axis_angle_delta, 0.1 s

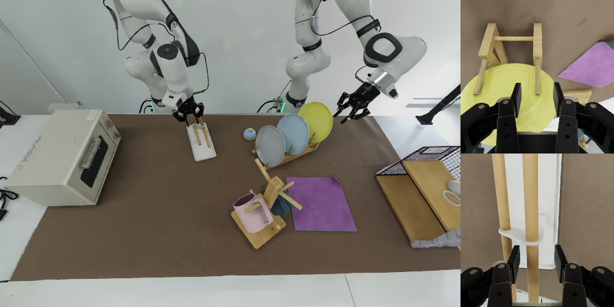R 324 -184 125, -2 10 -99, 27 -96 -10, 43. L 366 468 195, 23 -53 -82, 91 41 0, 41. Camera 986 -42 792, -59 4 -81, 3 100 3

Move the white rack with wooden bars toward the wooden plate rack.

right position: 0.1 0.6 -0.6; rotation: -0.43 0.47 0.77 0.9; gripper: 4.2
left position: 0.0 0.0 0.0; rotation: 0.33 0.85 -0.41 0.1; gripper: 4.2
